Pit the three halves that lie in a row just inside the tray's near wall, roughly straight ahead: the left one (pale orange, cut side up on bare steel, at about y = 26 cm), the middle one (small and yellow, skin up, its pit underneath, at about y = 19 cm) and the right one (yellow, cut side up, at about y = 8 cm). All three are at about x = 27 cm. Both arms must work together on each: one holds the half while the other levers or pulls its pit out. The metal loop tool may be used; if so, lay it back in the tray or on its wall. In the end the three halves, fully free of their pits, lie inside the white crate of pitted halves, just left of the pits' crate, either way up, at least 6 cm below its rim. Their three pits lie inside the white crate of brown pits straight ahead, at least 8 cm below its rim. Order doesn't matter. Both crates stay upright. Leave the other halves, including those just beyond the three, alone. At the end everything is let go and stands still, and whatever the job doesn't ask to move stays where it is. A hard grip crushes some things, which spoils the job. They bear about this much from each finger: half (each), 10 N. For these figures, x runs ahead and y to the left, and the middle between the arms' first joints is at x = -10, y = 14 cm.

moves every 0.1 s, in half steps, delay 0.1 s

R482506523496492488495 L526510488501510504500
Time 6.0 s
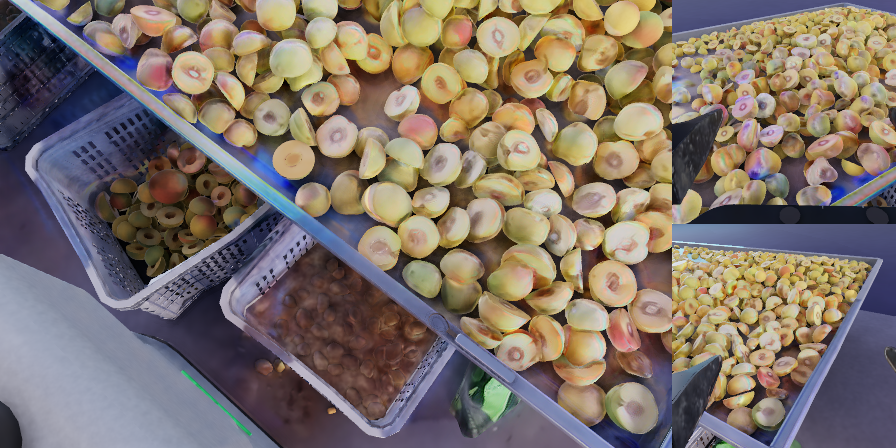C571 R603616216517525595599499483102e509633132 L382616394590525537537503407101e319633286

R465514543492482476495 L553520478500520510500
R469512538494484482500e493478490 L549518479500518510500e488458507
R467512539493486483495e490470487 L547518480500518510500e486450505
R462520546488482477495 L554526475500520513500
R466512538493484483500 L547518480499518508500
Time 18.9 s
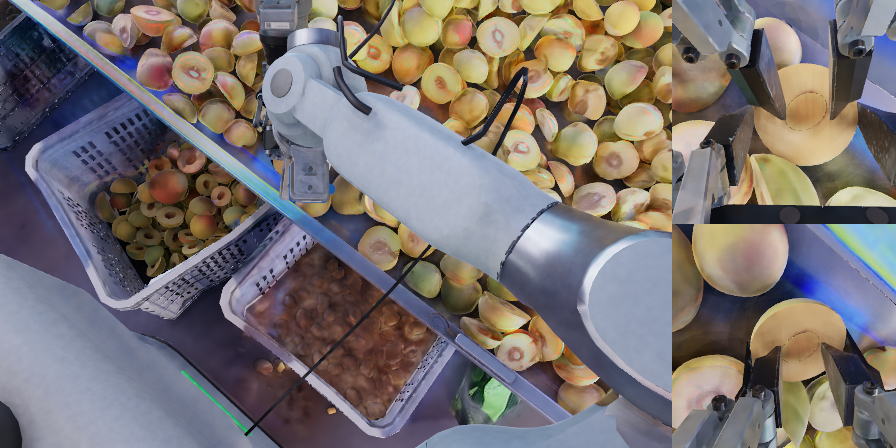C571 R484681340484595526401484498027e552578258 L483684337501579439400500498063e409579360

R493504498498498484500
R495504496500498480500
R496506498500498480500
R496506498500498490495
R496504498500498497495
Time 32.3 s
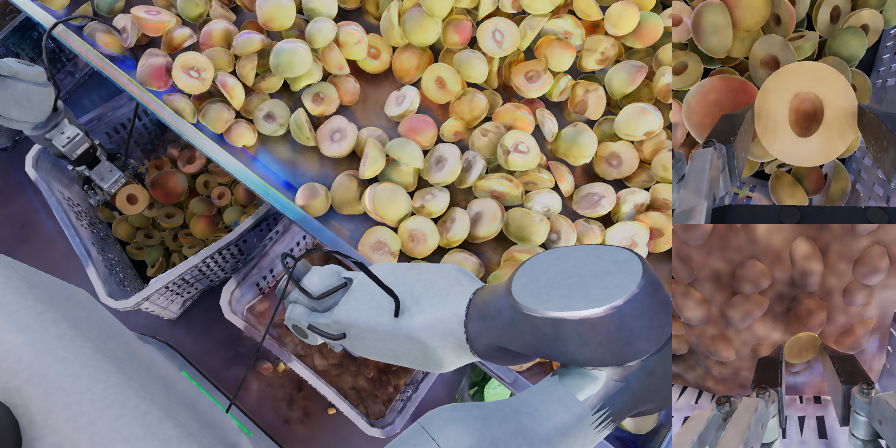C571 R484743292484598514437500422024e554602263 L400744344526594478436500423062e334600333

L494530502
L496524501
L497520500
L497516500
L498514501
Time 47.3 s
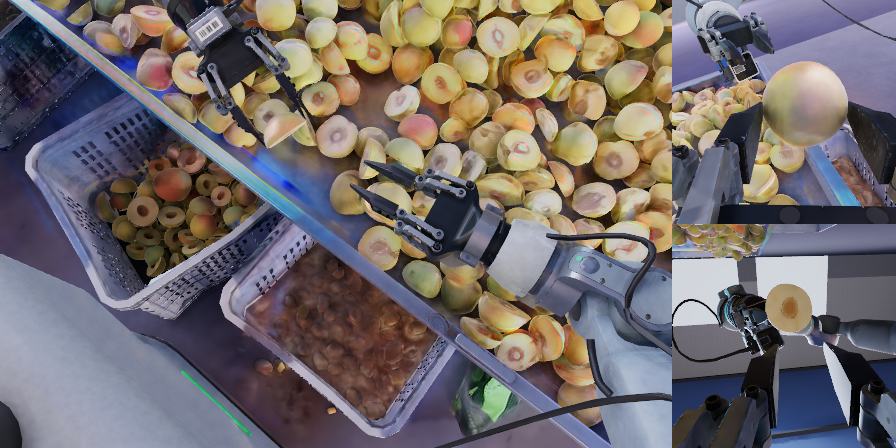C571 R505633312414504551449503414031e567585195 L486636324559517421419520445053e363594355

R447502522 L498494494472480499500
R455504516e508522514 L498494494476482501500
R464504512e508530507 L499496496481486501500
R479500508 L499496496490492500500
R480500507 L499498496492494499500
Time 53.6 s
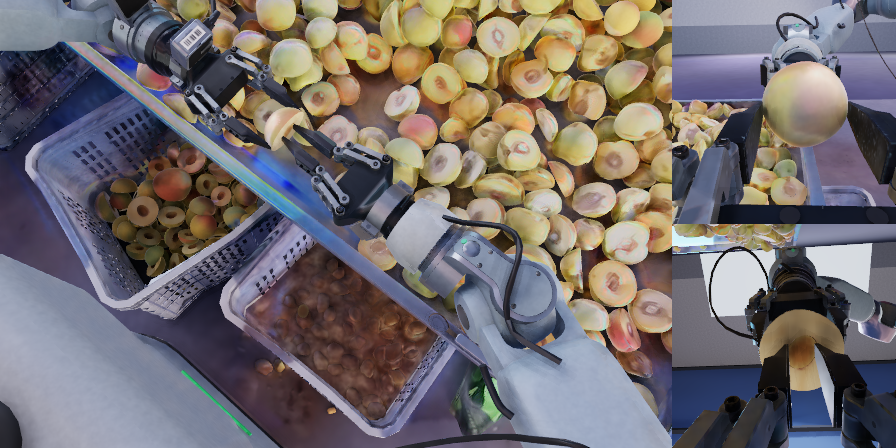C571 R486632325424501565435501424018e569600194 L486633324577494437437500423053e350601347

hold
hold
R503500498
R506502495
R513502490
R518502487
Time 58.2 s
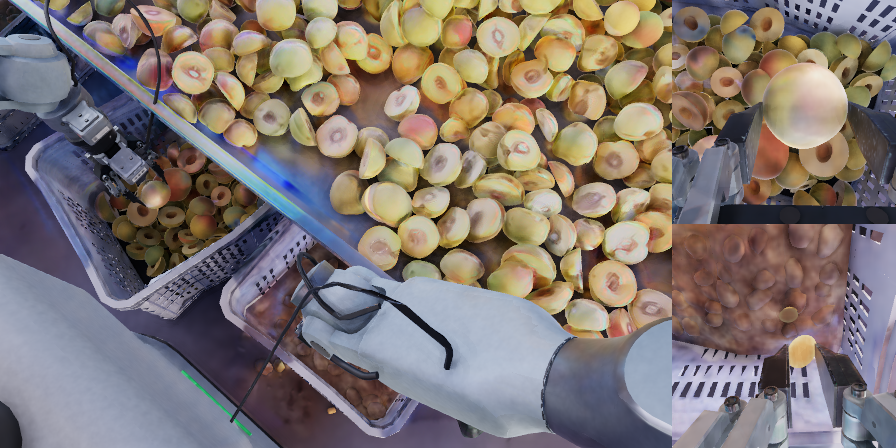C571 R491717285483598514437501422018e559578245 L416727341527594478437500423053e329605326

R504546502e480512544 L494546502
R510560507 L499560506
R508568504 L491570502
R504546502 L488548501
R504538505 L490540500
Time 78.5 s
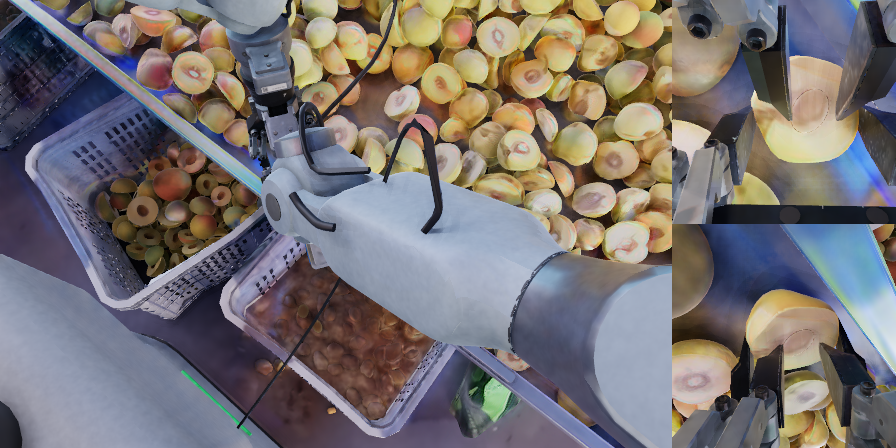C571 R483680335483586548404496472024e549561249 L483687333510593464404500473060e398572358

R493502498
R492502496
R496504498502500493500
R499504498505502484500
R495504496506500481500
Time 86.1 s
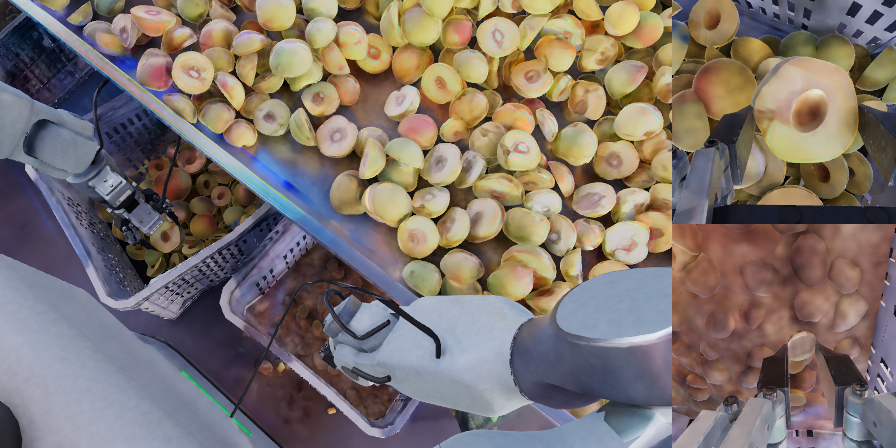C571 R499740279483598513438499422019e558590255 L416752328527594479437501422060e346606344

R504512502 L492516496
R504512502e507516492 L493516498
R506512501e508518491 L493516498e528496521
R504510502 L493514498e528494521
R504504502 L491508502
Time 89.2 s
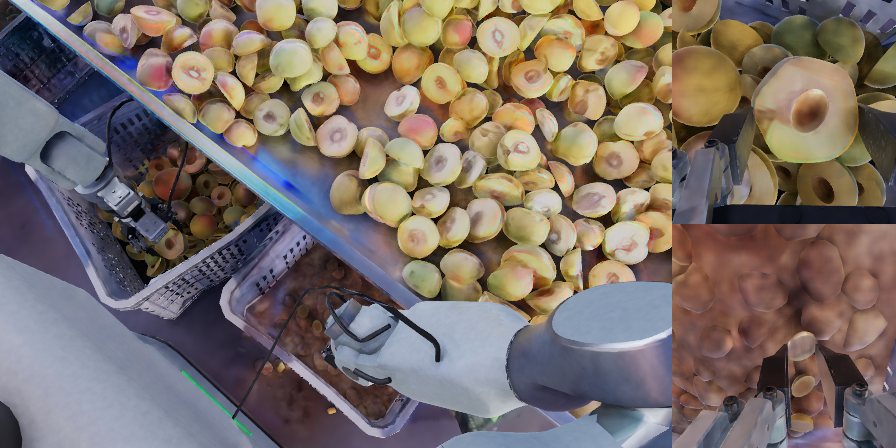C571 R499747279483598513437500422021e559597254 L415762327527594478437500422062e360608354

R500492500500500500513 L500492500500500500512
R500486500 L500486500e504486502
R500468500 L499462498e478472487
R498452501 L500440497
R496440501 L505424496
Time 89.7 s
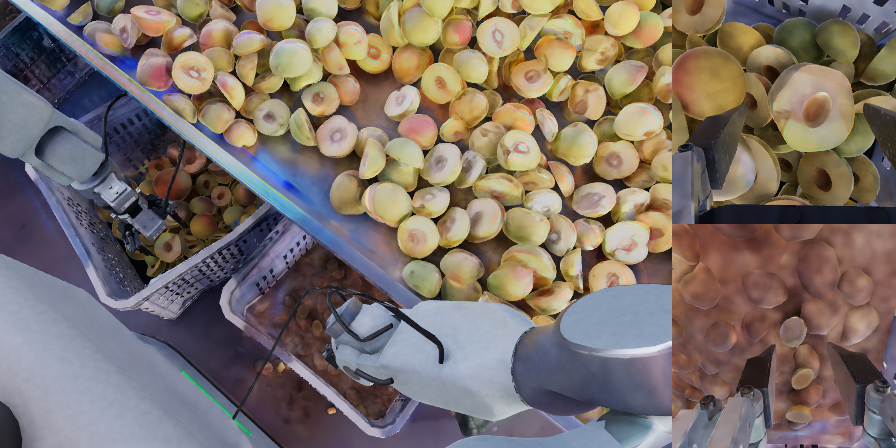C571 R500743279484598513437500422035e559594253 L414757327526594478437500422075e355606350

R494438499 L508416497
R495434496 L512412496
R496456498 L519440499
R494454499 L528428507501496492500
R492438493 L510406507
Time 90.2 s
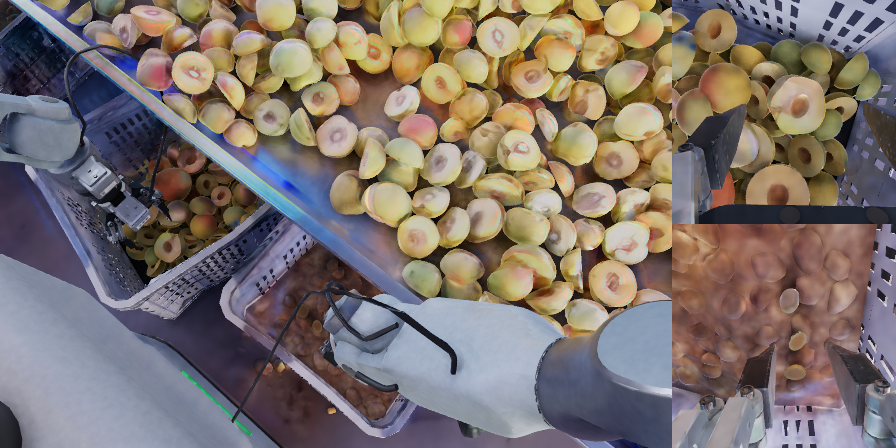C571 R499729279484598513437500422035e560581247 L414739326526594477437499422075e328611323

R492420496 L510390503
R491416494 L511388504
R491414494 L508390504
R491412494 L507390502
R492412493e464412452 L505390504
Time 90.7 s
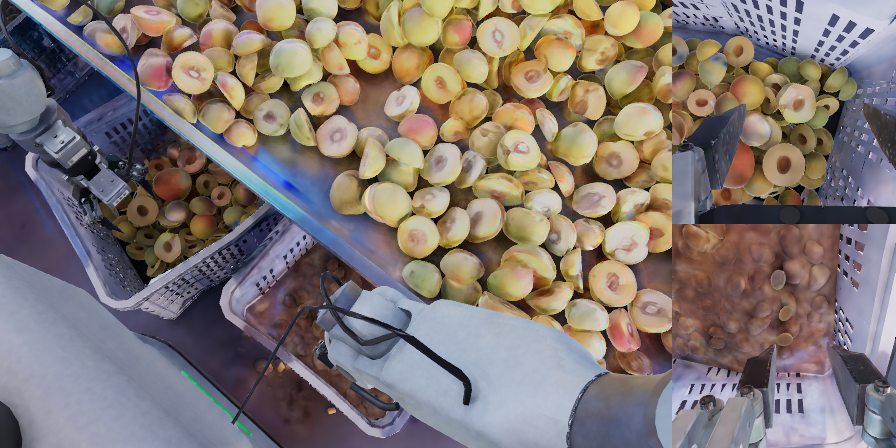C571 R498710277483598512437499422035e558567237 L415713327526594477437499422075e319617304

R495448496e472442476 L505434504
R502484499 L505478504e498494497
R499500496 Le500492503
hold
hold
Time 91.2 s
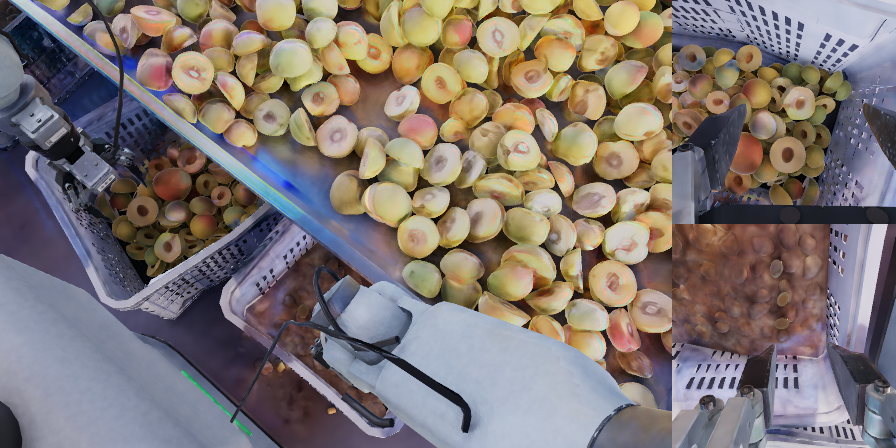C571 R497702276483598513437500422035e554557232 L415702327527594478437500422075e318618299

hold
hold
hold
hold
hold
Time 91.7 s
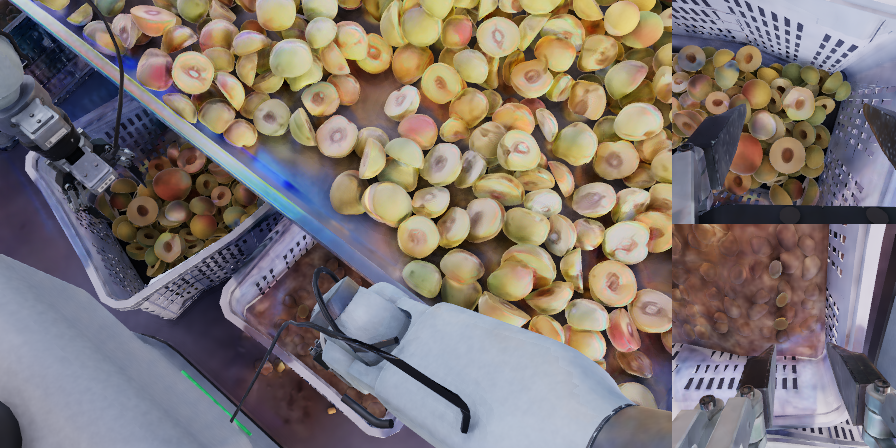C571 R497702276484598513437500422035e554557232 L415702327527594478437500422075e318618299

hold
hold
hold
hold
hold
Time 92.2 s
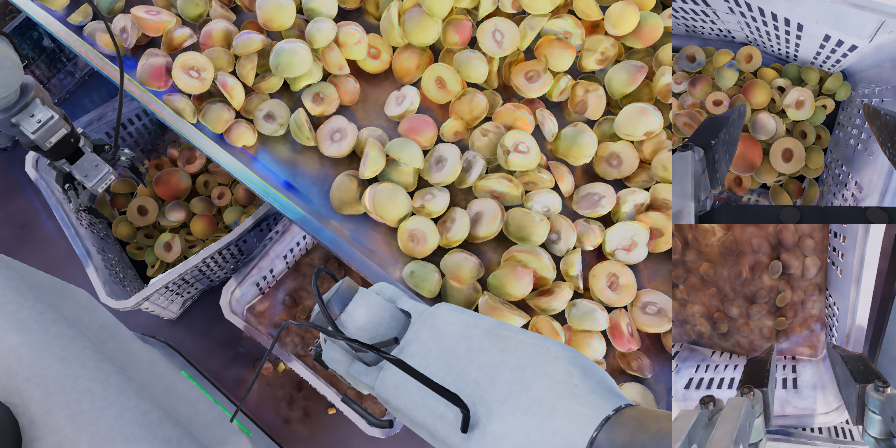C571 R497702276483598513437500422035e554557232 L415702327527594478437500422075e318618299

hold
hold
hold
hold
hold
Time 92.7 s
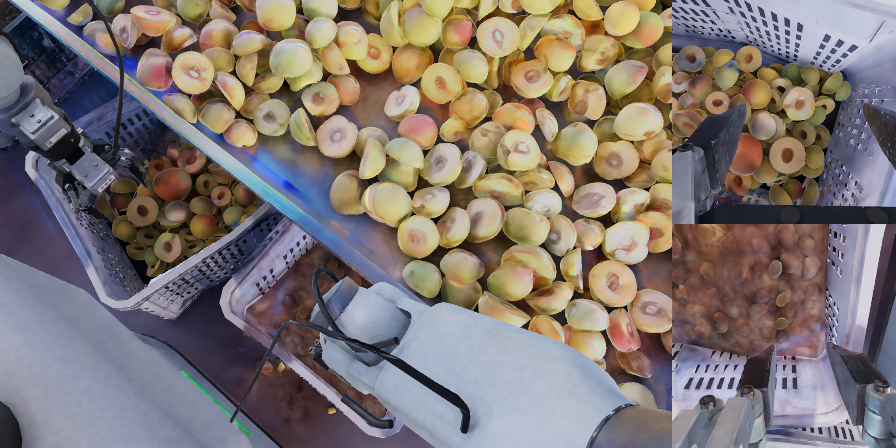C571 R497702276483598513437500422035e554557232 L415702327527594478437500422075e318618299

done
